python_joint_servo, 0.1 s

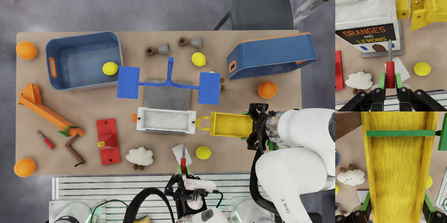R joints -1 -19 10 -135 17 116 98, 433 -279 180, 0 20 -98, -100 8 1, 77. L joints -35 -9 -35 -123 37 120 -78, 295 -67 215, 61 6 -79, -9 -99 -14, 16. Camera 460 -8 931, 3 -2 -100, -1 -100 2
right.servo_j([-0.011, -0.337, 0.176, -2.349, 0.299, 2.026, 1.713])
right.gripper.move(0.077)
left.servo_j([-0.618, -0.156, -0.604, -2.150, 0.642, 2.102, -1.361])
left.gripper.move(0.016)

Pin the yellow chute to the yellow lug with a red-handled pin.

right.gripper.move(0.037)
left.servo_j([-0.589, -0.110, -0.634, -2.159, 0.821, 2.223, -1.568])
left.gripper.move(0.000)
